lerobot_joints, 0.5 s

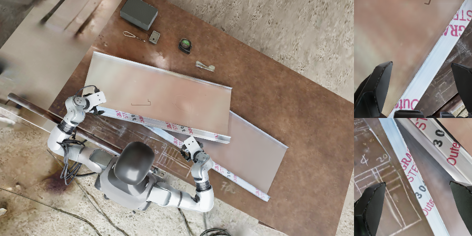R joints -36 -75 -1 -35 35 70 62, 252 -162 170, 29 45 -84, 89 -46 7, 68. L joints 12 77 49 -24 -24 63 -75, 215 289 167, 44 -34 -83, -64 -77 -3, 67. Camera 3 -3 1363, 28 -4 -96, 48 -86 17
{"right_j1.pos": -36.5, "right_j2.pos": -75.4, "right_j3.pos": -1.1, "right_j4.pos": -34.8, "right_j5.pos": 35.2, "right_j6.pos": 69.5, "right_j7.pos": 61.8, "right_grip.pos": 83, "left_j1.pos": 11.7, "left_j2.pos": 76.6, "left_j3.pos": 49.4, "left_j4.pos": -23.6, "left_j5.pos": -24.3, "left_j6.pos": 62.9, "left_j7.pos": -75.0, "left_grip.pos": 82}

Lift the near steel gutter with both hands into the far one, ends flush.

{"right_j1.pos": -63.7, "right_j2.pos": -71.6, "right_j3.pos": 27.9, "right_j4.pos": -28.0, "right_j5.pos": 27.4, "right_j6.pos": 69.1, "right_j7.pos": 67.9, "right_grip.pos": 81, "left_j1.pos": 16.2, "left_j2.pos": 84.9, "left_j3.pos": 47.7, "left_j4.pos": -18.6, "left_j5.pos": -27.2, "left_j6.pos": 55.9, "left_j7.pos": -76.3, "left_grip.pos": 81}
